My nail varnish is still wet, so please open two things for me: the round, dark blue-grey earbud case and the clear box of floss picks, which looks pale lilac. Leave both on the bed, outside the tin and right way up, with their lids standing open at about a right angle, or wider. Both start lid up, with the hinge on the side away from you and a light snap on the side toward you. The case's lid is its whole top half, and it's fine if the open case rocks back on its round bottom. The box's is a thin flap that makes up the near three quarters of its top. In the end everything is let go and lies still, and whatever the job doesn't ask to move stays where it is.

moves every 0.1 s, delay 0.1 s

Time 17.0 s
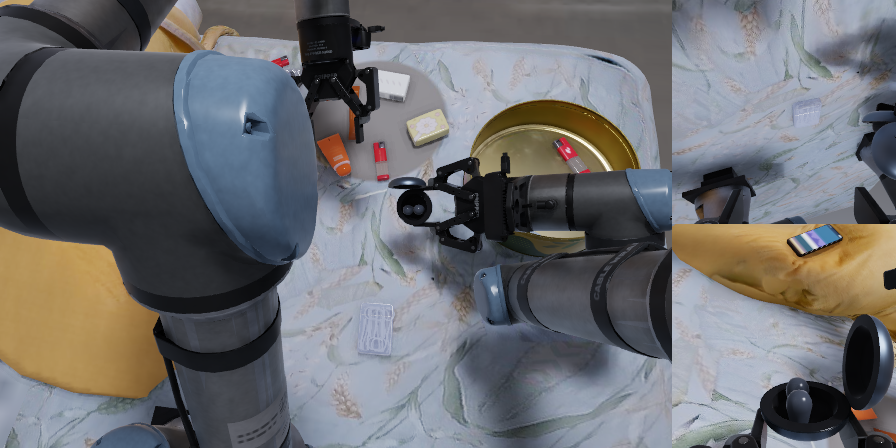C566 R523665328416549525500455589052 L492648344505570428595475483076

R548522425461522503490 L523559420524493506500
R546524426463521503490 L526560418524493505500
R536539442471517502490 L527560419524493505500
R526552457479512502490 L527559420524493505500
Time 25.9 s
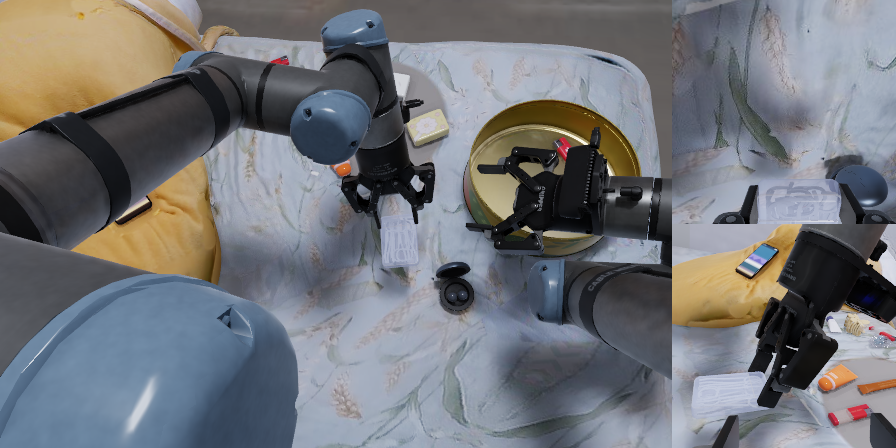C566 R539652327415542533527480594087 L517670328521591465598478502056

L520460567496492491490
L516469552497494493490
L512477540497495495490
L507485526498497497490
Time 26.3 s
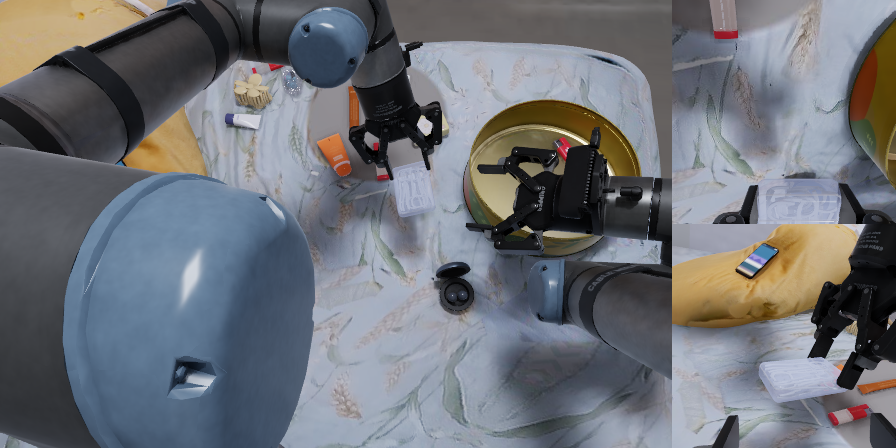C566 R539652327415542533527480594087 L522661344530588463595471509056

L504491515
L502495508
L501498504
L501499502
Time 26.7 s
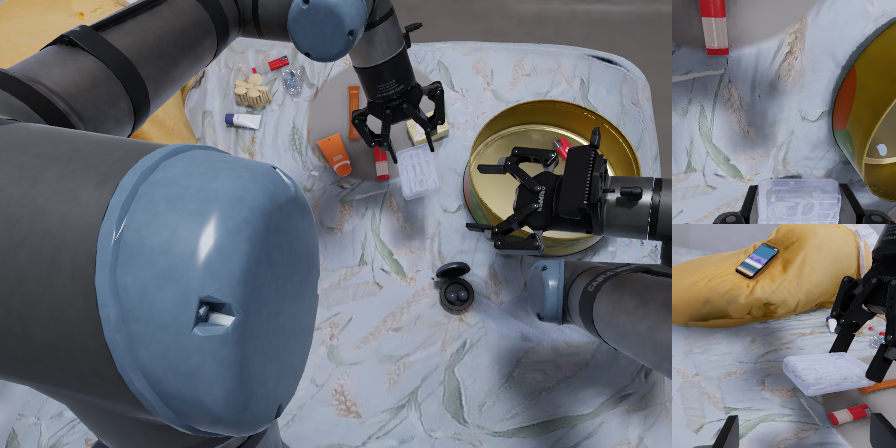C566 R539652327415542533527480594087 L523658349533587463594469512056

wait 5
R492503500499500500500
R484505499
R469509497497501501500
R457512496496501501500
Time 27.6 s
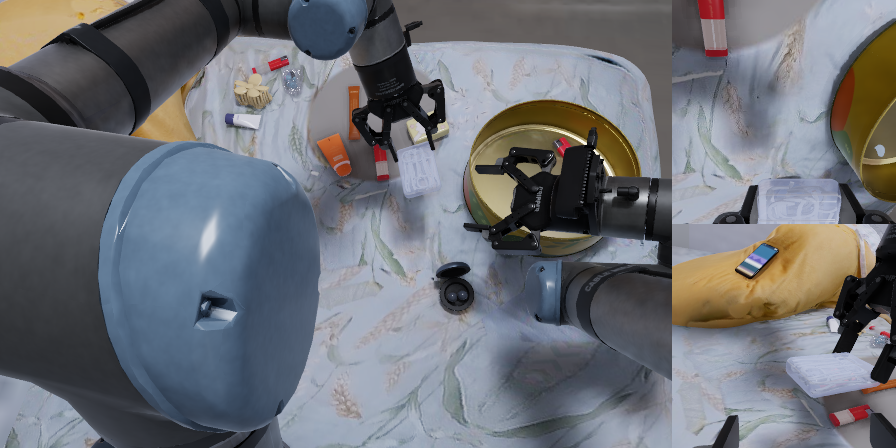C566 R537653327415542533527480594087 L524658349533587463594469512056

R458511496496501501500
R463510496497501501500
R473507497
R482505498
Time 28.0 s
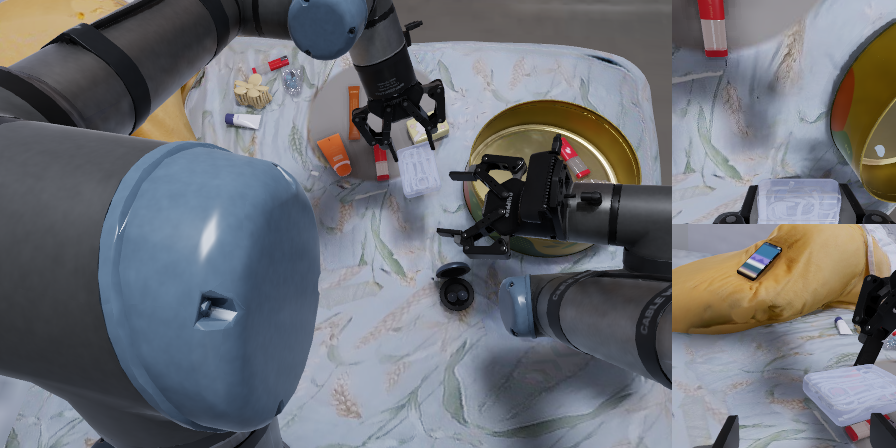C566 R528655326415542532528483595087 L524658349533587463594469512056

R489503498
R493502499
R496501499
R497501500
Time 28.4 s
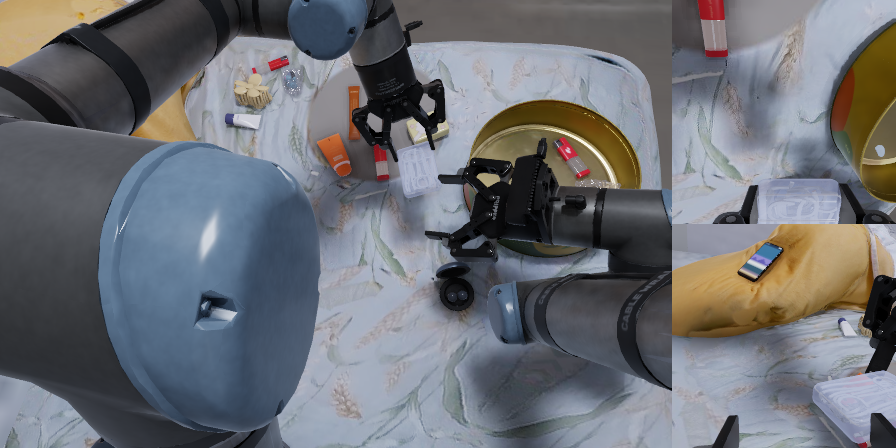C566 R525656326415542532528484595087 L524658349533587463594469512056

R498500500
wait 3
R499500499
R498500499
R498498499498500500500
R497497499497501500500
R497494499495501499500
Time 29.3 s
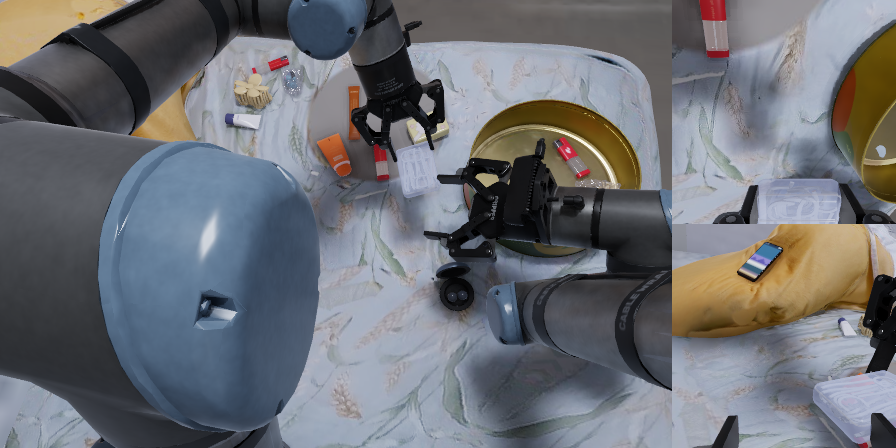C566 R525656326416543532528484595087 L523658349533587463595469512056

R496491499493502499500
R495489499492502499500
R495488500491502499500
R493482502486504499500
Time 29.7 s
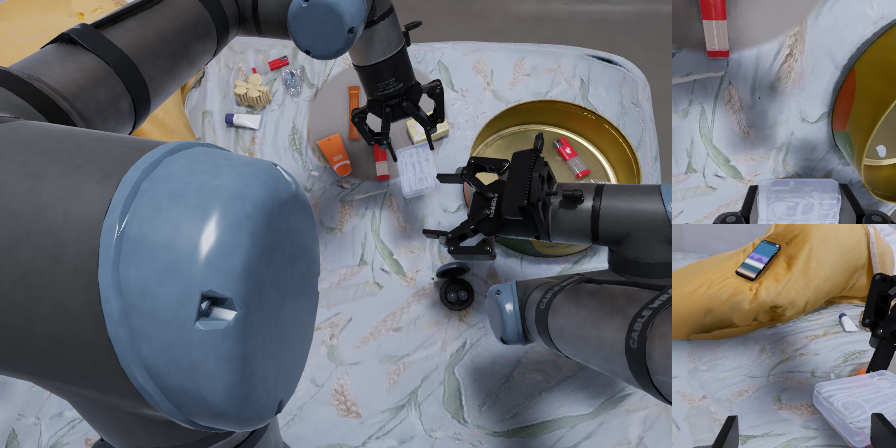C566 R524654326416545532530489595087 L523658349533587463595469512056

R491477504482505498500
R489472507478507498500
R488470510474507497500
R488469514472508497500
